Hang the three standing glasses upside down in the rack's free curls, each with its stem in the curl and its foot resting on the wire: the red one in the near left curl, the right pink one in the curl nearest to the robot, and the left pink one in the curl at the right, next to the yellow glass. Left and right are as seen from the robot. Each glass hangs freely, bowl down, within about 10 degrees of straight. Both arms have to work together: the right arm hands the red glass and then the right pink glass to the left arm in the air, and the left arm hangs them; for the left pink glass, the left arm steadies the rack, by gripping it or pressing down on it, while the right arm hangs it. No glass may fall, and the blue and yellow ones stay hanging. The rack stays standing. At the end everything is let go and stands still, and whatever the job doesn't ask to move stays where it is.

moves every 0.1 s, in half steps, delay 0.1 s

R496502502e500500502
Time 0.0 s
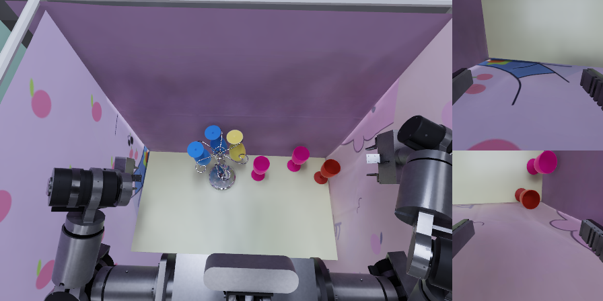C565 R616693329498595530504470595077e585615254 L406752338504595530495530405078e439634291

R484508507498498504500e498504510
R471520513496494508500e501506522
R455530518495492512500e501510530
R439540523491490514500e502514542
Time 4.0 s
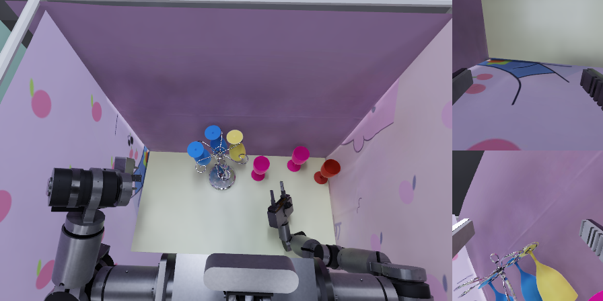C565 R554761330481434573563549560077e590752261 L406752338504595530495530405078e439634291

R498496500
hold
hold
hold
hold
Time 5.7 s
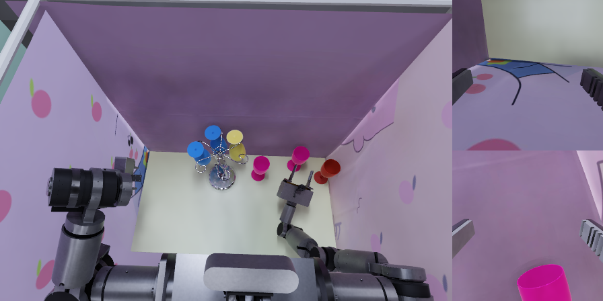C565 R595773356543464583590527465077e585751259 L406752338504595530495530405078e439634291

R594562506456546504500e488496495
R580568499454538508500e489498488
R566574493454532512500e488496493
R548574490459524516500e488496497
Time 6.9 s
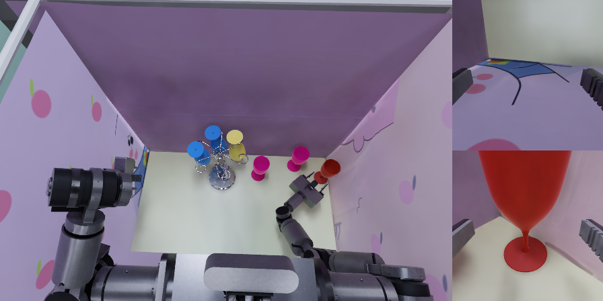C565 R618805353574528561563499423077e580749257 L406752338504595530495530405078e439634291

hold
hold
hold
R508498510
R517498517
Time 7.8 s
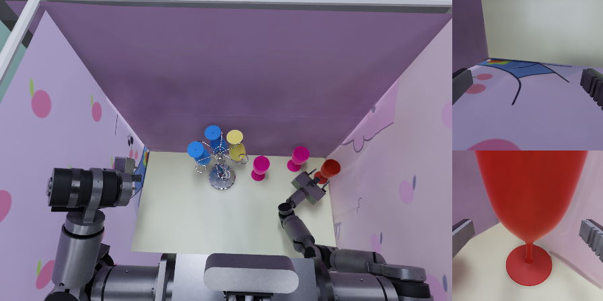C565 R622804357574528561564500423077e581749260 L406752338504595530495530405078e439634291

R525502519
R517500515
R517504515
R521506517
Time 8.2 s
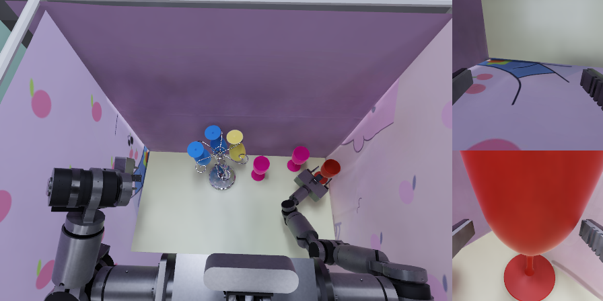C565 R626805361574528561564500423077e586749264 L406752338504595530495530405078e439634291

R521506517
R517506513
R513502511
R506502506
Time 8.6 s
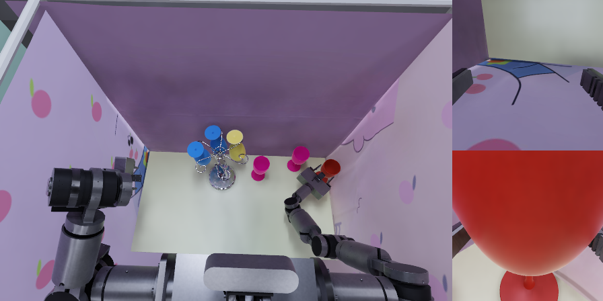C565 R630807364574528561563500423077e588748269 L406752338504595530495530405078e439634291

hold
R500500500500500500460
R500500500500500500460
R502500500500500500460
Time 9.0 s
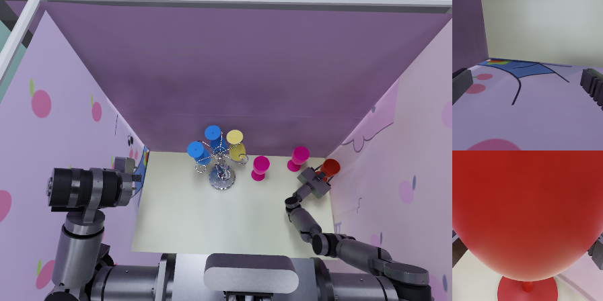C565 R630807364574528561563500423069e589747270 L406752338504595530495530405078e439634291

R500500500500500500460
R500500500500500500460
R496484496
R490470492
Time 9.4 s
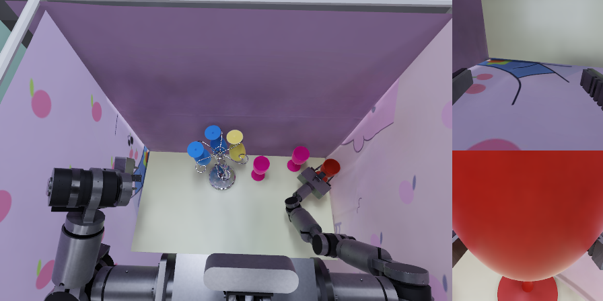C565 R631804365575527561563500423069e588748268 L406752338504595530495530405078e439634291

R483466485e492518454
R483460485e494516456
R487468489
R492478490
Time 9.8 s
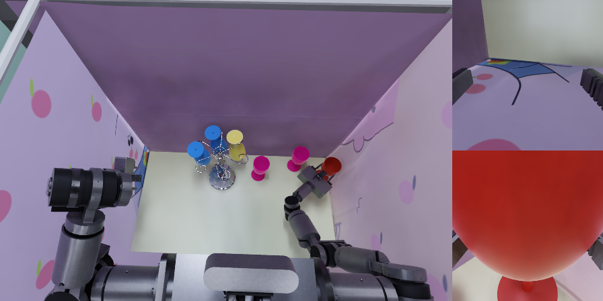C565 R628796362574527561563500423069e586751260 L406752338504595530495530405078e439634291

R496488496
hold
hold
hold
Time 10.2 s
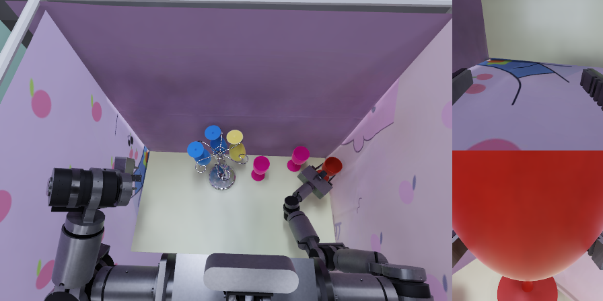C565 R627795362575527561563500422069e585751258 L406752338504595530495530405078e439634291

R498500498498498496490e500502496
R492494496495494488490e500504490
R486486495491488480490e497506482
R478482493485482469490e495508472
R468478489482478459490e493508466
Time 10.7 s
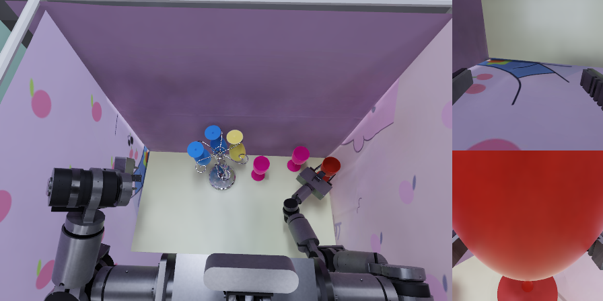C565 R625793361573523564567488427069e585752255 L406752338504595530495530405078e439634291

R457474486480476453490e492508462
R447474482476474447490e492508456
R439474481475474443490e490506452
R427474479477472439490e490504450
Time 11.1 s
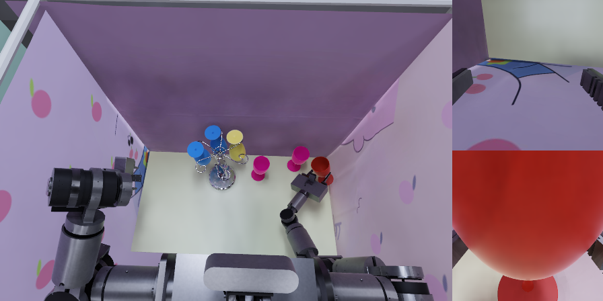C565 R613787357564506577567446449069e583753245 L406752338504595530495530405078e439634291

R419476474477470435490e490502446
R415480472477472435490e490500446
R411486468479474437490e490498450
R410488466483474439490e492496452
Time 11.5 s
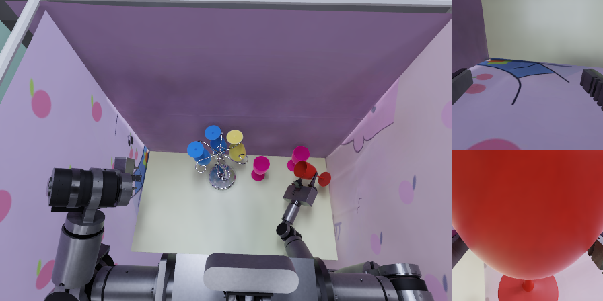C565 R595782352546493588539412473069e581753235 L406752338504595530495530405078e439634291

R412492466485476443490e492496456
R418498466488480448490e492494460
R426500465490482454490e492494464
R441502471492484464490e495494470
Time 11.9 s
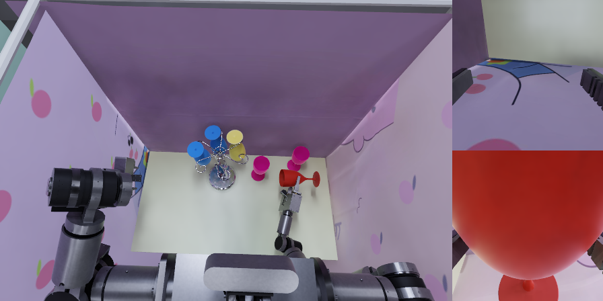C565 R577781344527487595504401486069e579753227 L406752338504595530495530405078e439634291

R455502478495488472490e495496480
R475502487497494484490e498498490
R490502494500498494490e498500498
hold
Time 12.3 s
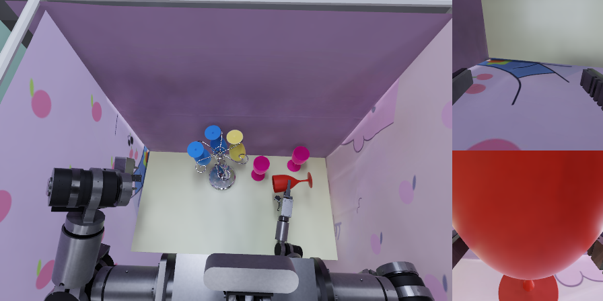C565 R571781341520486597492401488069e579752223 L406752338504595530495530405078e439634291

hold
hold
hold
R494496500500498498490e502500498
R480488501502494490490e502500498
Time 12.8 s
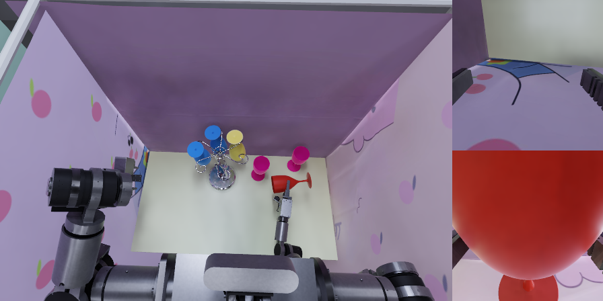C565 R571781341520486597491401487069e578752223 L406752338504595530495530405078e439634291

R460478502505488478490e502500500
R440468501509482468490e502502500
R426464495510480462490e504502498
R413462490514478455490e504502498
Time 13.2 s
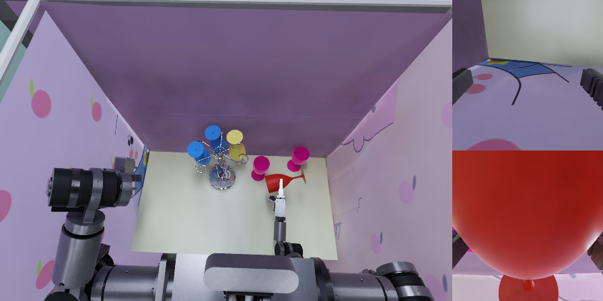C565 R559775341504478597471406480068e579752223 L406752338504595530495530405078e439634291

R401462482518474449490e504502496
R395466475520474443490e506502494
R394476467522474443490e506502494
R394482459525474441490e506502496
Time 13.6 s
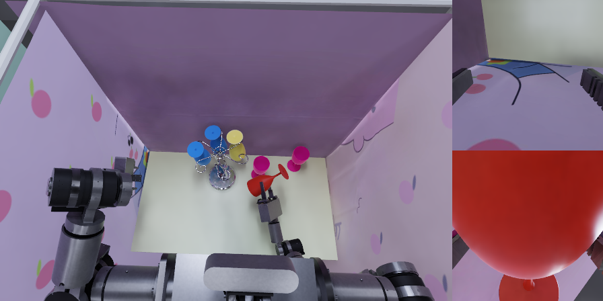C565 R536767336473469591442430459068e580752222 L406752338504595530495530405078e439634291

R402492452527476441490e506502494
R410500450528478445490e506500494
R420506447528480449490e506500496
R432512451526480453490e504500496
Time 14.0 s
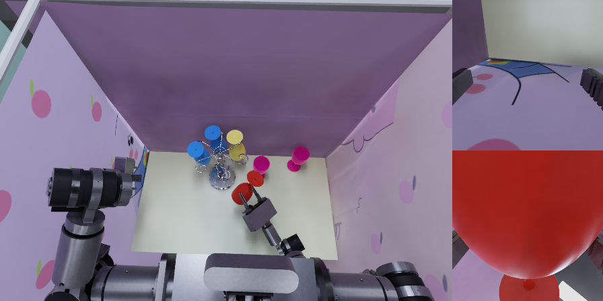C565 R517767326445468578429469437068e581752222 L406752338504595530495530405078e439634291

R444518456522484459490e504500496
R456518462519488469490e504500498
R469514471515490477490e502500500
R483508485509494486490e502500500
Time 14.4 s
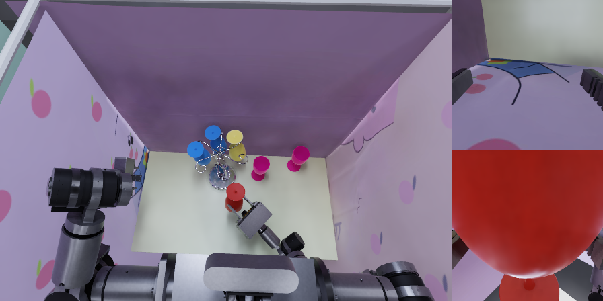C565 R507770318431474567431497428068e582753221 L406752338504595530495530405078e439634291

R494502494e502500500
hold
hold
hold
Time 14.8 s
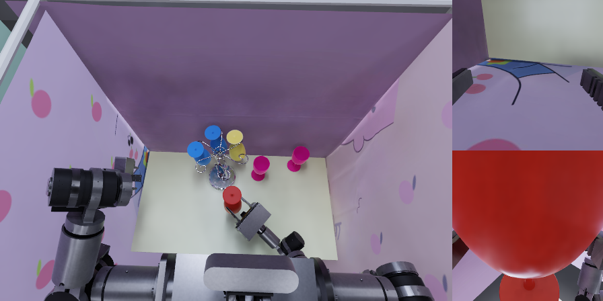C565 R506770317429474566432500427068e582753221 L406752338504595530495530405078e439634291

hold
L504502500e500500500
L516504497498500498500e500498498
L534510493494498494500e500498498
L548514490492498490500e500496498
L562514487492498490500e502494496
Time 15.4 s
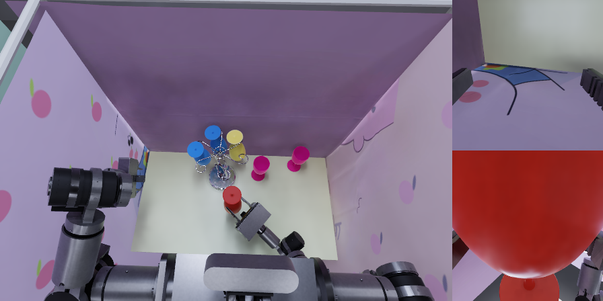C565 R506770317429474566432500427068e582753221 L413754336507596526497526404078e439633290

L573514483489496488500e502492492
L585514480487498489500e502492494
L589512478487498489500e502492492
L595508478489496486500e500490492
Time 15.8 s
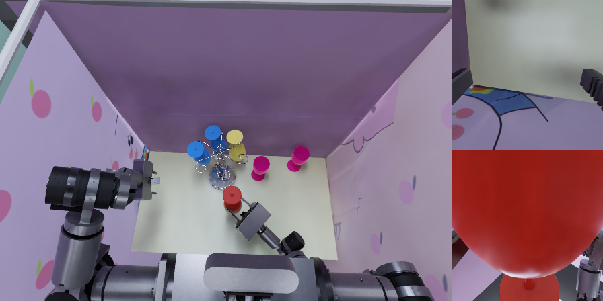C565 R506770317429474566432500427068e582753221 L428757333514597519502519402078e439632289

L603502475489498486500e500488492
L605496475489498488500e500488490
L609492475489498488500e498488490
L609486475491498488500e498488490
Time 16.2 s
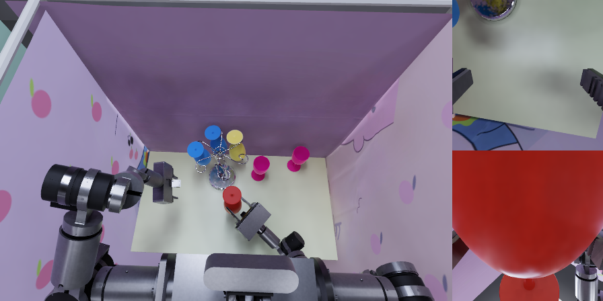C565 R506770317429474566432500427068e582753221 L454757326524596510507509401078e439629287

L607480475493496488500e498486490
L605474475495496488500e496486490
L601468476495496488500e496488490
L593466478497496488500e496488492
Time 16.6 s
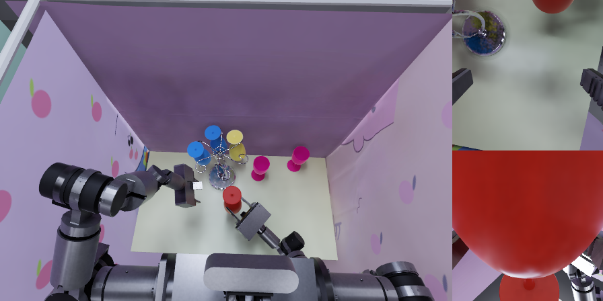C565 R506770317429474566432500427068e582753221 L477752321532594507512503401078e439627285

L587464480497498488500e496490494
L579464483497496488500e496492494
L569466485500496490500e496492494
L559468485500496492500e496492494
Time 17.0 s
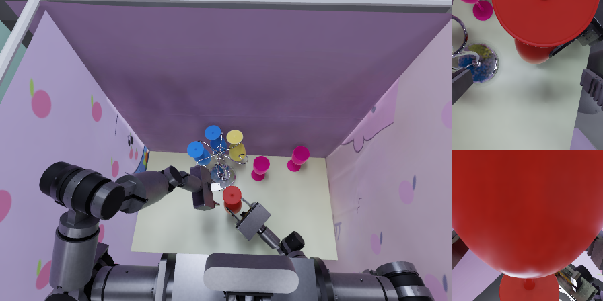C565 R506770317429474566432500427068e582753221 L494744317540591507515500401078e438625284

L550472490500498492500e496494496
L534480493500498494500e498496496
L518488495e498496498
L506496498e498498498
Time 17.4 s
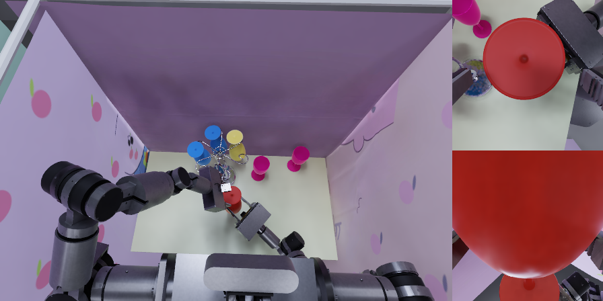C565 R506770317429474566432500427068e582753221 L502740315544590507517499401078e437624283

hold
hold
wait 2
L504506504e498506510
L512520509e507518520
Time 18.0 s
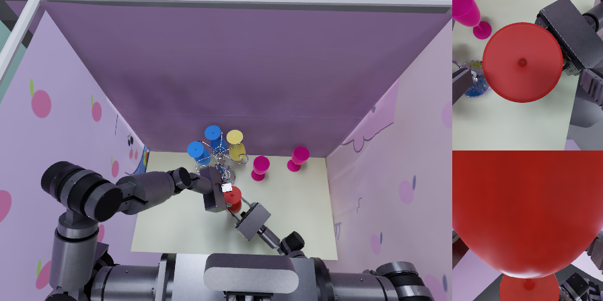C565 R506770317429474566432500427068e582753221 L503740316544590507517500401078e437624284

L514524507e513522519
L508514502e508512510
L502504500
hold
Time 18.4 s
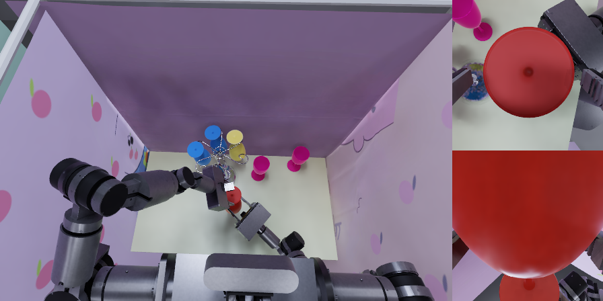C565 R506770317429474566432500427068e582753221 L504742317544589507517500401078e438627287

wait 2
L504508500e502506508
L510524500e503518520
L512526499e505522522
L506512500e502510510
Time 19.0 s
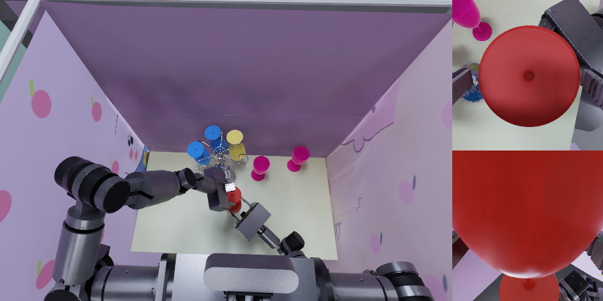C565 R506770317429474566432500427068e582753221 L506746317544589508517500401078e439628288

hold
hold
hold
hold
L500500500500500500460
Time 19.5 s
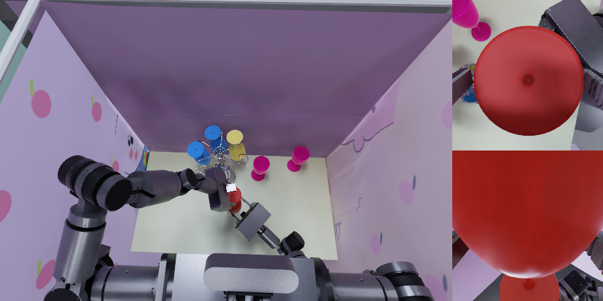C565 R506770317429474566432500427068e582753221 L506746317544589507517500401078e439629289

L500500500500500500460
L500500500500500500460
L500500500500500500460
L500500500500500500460
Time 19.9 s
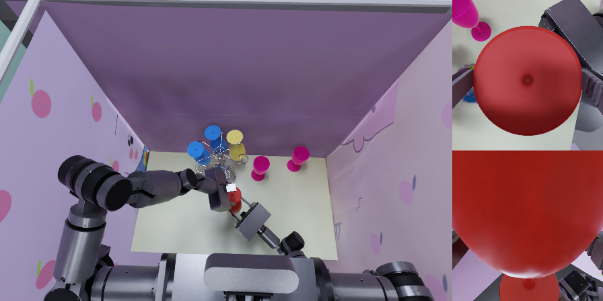C565 R506770317429474566432500427068e582753221 L506746317544589507517500401074e439629289

hold
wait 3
R500500500500500500514
R500502500500500500511
R500500500500500500506
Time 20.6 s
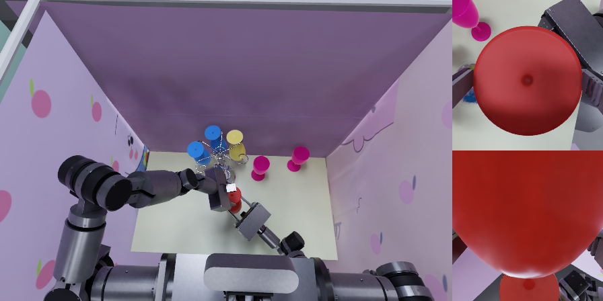C565 R506770317429474566432500427081e582753221 L506746317544589507517500401074e439629289

hold
hold
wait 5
R519502485e505500482
R556502450500502502500e517494441
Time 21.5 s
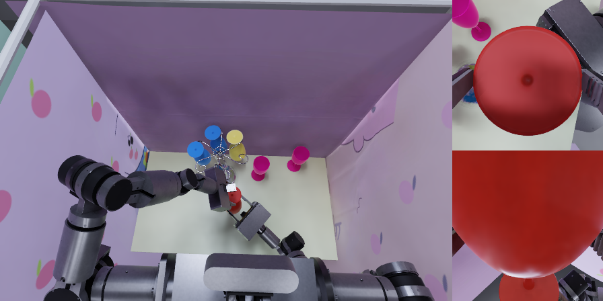C565 R507770316429474566432500427079e583752217 L506746317544589507517500401074e439629289

R577502421e526486411
R559500429500498498500e523486427
R523498469e511492470
R504502494
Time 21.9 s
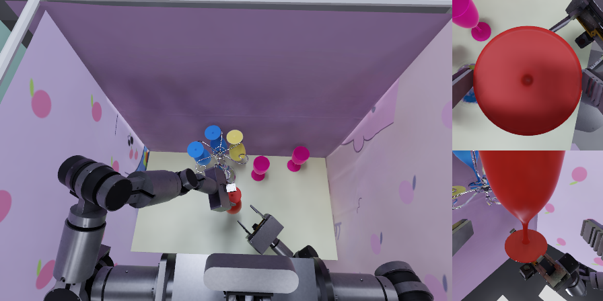C565 R519770304429474566432500427079e586750206 L506746317544589507517500401074e439629289

hold
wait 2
L484508509498498502490e500502502
L449522532496494506490e504506502
L413528562494490506490e506510502
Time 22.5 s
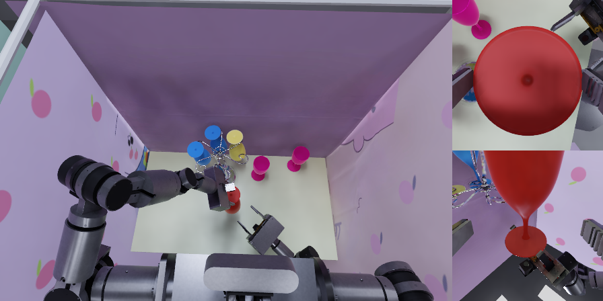C565 R519770303429474565432501427079e586750206 L501749320542590507519499402074e439630290

L398516585496488502490e506512504
L402498594500486498490e504514504
L418484588506488494490e504512504
L452484554506494494490e502506502
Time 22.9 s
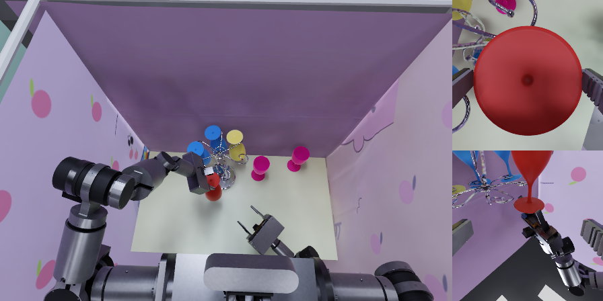C565 R519770303429474565432500427079e586750206 L480749339542590511527499404074e440632291

L485492521e500502502
L498498504
hold
hold
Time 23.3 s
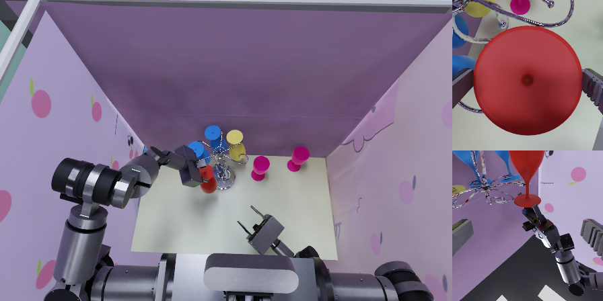C565 R519770303429474565432500427079e586750206 L478748342543589512528500404074e440634292

hold
L504506510
L509512518
L507512514e479508523
L507508518e471506525
L507506526
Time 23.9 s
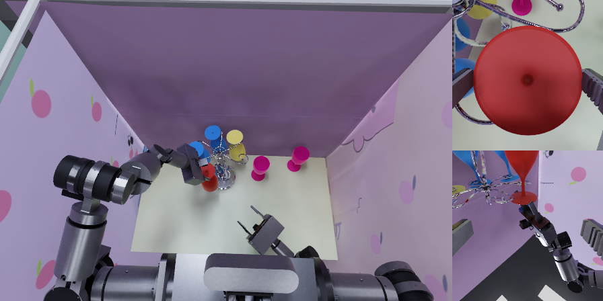C565 R519770303429474565432500427079e586750206 L480750345543590512528500404074e439635294

L507506518
L505502516
L503500524e483510519
L499502522e477508521
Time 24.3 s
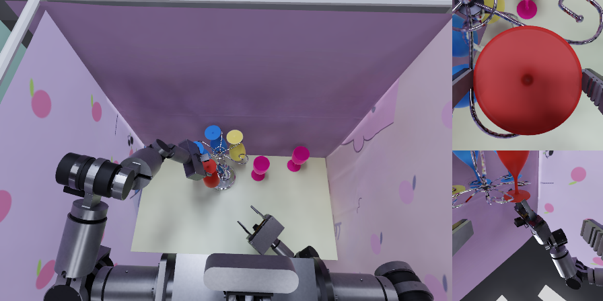C565 R519770303429474565432500427079e586750206 L481751350543589512528500404074e438638297

L493502520
L491500518
L487500517
L483500513
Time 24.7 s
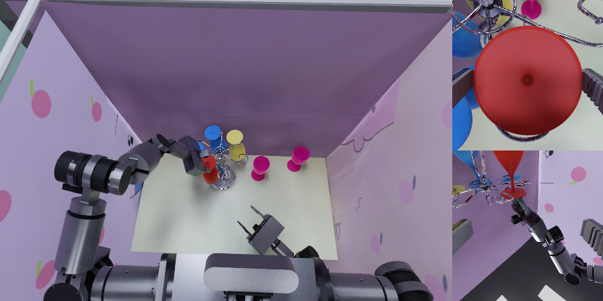C565 R519770303429474565432500427079e586750206 L480751354543589512528500404074e434639300

L480500511
L480500505e472496511
L478500501e470494509
L478500499
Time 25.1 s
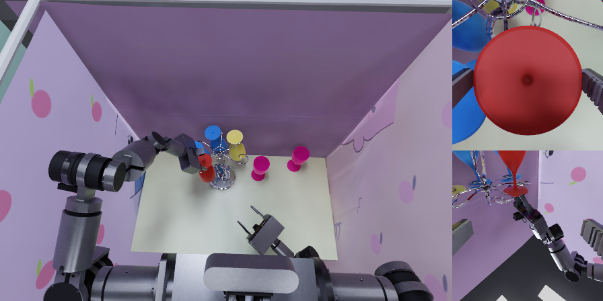C565 R519770303429474565432500427079e586750206 L475751356543590512528500404074e430639302

L480500497
L480500493
L482498491
L487498487
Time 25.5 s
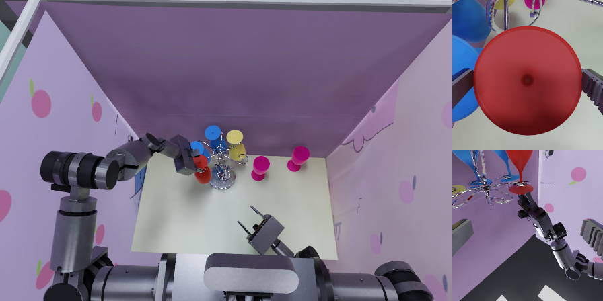C565 R519770303429474565432500427079e586750206 L471751354543590512528500404074e427638302

L493500484
L498500490
L502500492
L505500488
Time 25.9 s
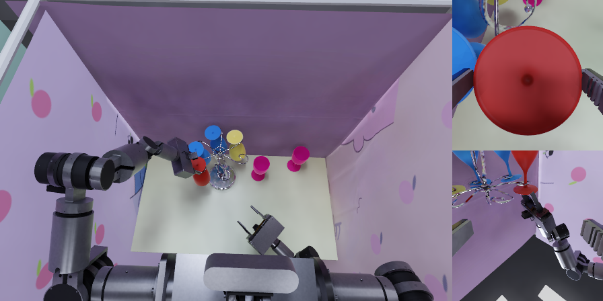C565 R519770303429474565432500427079e586750206 L470751351543590512528499404074e426636301

L506500490
L508500494
L510502496502500502490
L510502496
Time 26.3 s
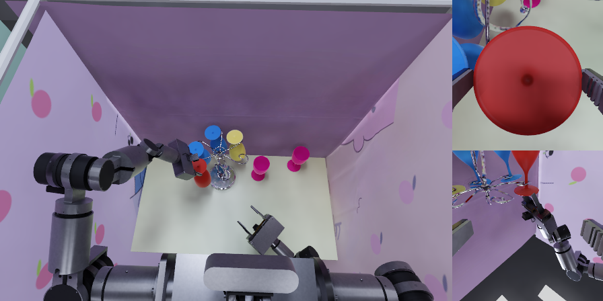C565 R519770303429474565432500427079e586750206 L471751350542590513528500404074e426636301

L508502496
L506502500504500500490
L506502502
L508502502502500500490
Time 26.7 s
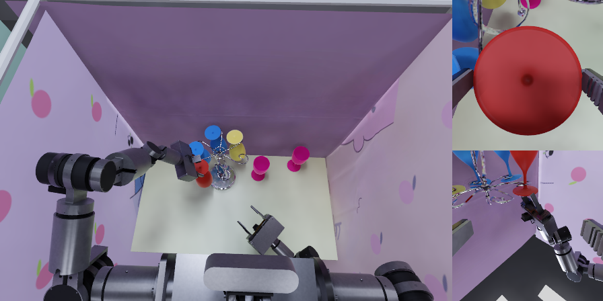C565 R519770303429474565432500427079e586750206 L473752349542590514528502404074e427635300

L506502502504500502490
L504502502
L504502502
L504502500502500500490
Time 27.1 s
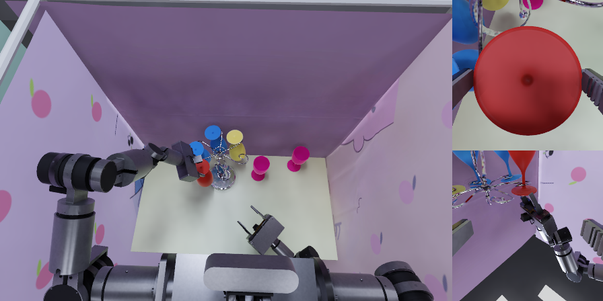C565 R519770303429474565432500427079e586750206 L474752350541590516528504404074e428635300

L504502502
L504502502502500502490
L504504502
L502504504504500500490e492502504
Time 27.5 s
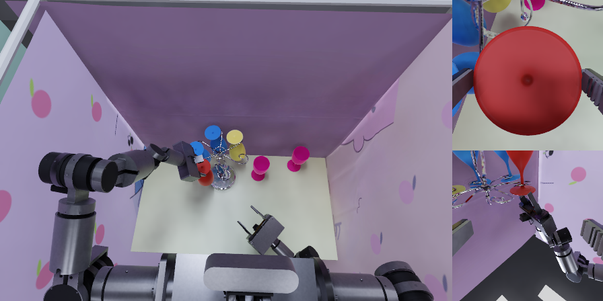C565 R519770303429474565432500427079e586750206 L475753350541590517528506404074e428635300

L502502502e488500505
L504502502502500502490
L502502504
L502502502502500500490
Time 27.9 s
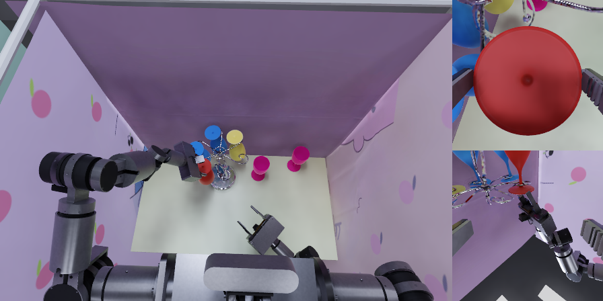C565 R519770303429474565432500427079e586750206 L476753351540589519528508404074e428636300

hold
hold
hold
hold
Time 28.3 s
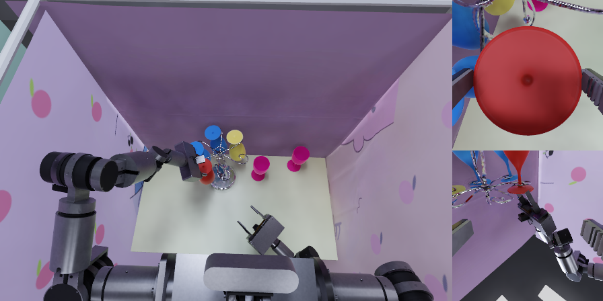C565 R519770303429474565432500427079e586750206 L476753351540589520527509404074e428636301

hold
L500502500
L500504500
hold
L500502500
L502504500
L502504500
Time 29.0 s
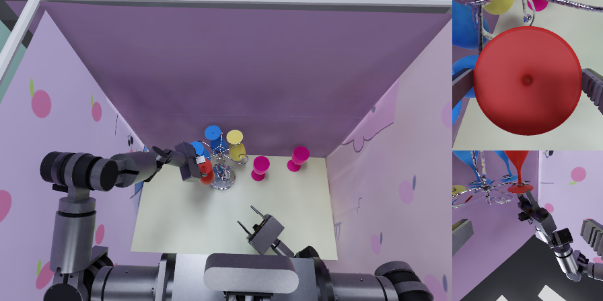C565 R519770303429474565432500427079e586750206 L476754351540589520527509404074e427636301

L500502500
L500504500
hold
L500502500
